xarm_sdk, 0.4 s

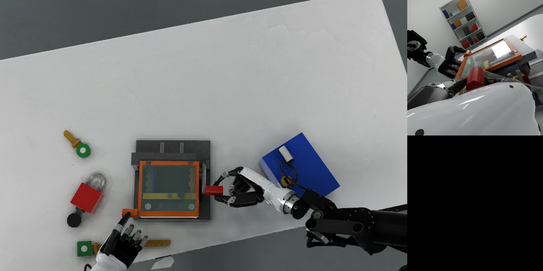R 331 -51 102, 11 99 -8, 87 -14 -48, 22, tips -19 117 200, -20 166 220, -32 110 174, -53 115 167, -72 125 156. L 332 155 90, 84 -47 27, 25 -11 -96, 20, tips 30 115 189, 33 172 200, 39 126 148, 60 131 142, 81 134 135. Camera 170 16 1276, 25 -6 -97, -24 -97 0
right.set_servo_cartesian([331.4, -50.9, 101.5, -100.0, -61.2, 2.3])
right.set_gripper_position(214)
right.move_thumb(-19.0, 117.2, 200.3)
right.move_index(-19.9, 166.0, 220.0)
right.move_middle(-31.6, 109.6, 174.0)
right.move_ring(-52.8, 115.0, 166.8)
right.move_little(-72.0, 124.9, 156.4)
left.set_servo_cartesian([331.6, 154.5, 90.3, -74.1, 1.2, -118.7])
left.set_gripper_position(202)
left.move_thumb(29.9, 115.2, 189.4)
left.move_index(32.8, 172.4, 199.8)
left.move_middle(38.6, 125.9, 148.2)
left.move_ring(60.3, 130.7, 141.9)
left.move_little(81.5, 134.4, 135.2)

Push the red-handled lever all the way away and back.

right.set_servo_cartesian([342.0, -53.6, 110.8, -99.8, -63.2, 1.6])
right.set_gripper_position(0)
right.move_thumb(-19.0, 117.0, 200.3)
right.move_index(-19.9, 165.8, 220.0)
left.set_servo_cartesian([331.4, 154.5, 90.0, -74.1, 1.2, -118.7])
left.set_gripper_position(0)
left.move_thumb(29.9, 114.5, 189.5)
left.move_index(32.8, 172.7, 199.8)
